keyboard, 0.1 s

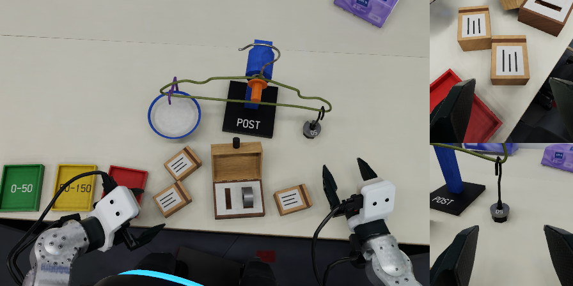R 224 643 197, -20 21 96, 98 1 21, 58. L -114 665 127, 66 61 43, 56 -1 -83, 67. Camera 712, 0 94 35, 100 0 0

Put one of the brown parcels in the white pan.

L> d2 f3 w1
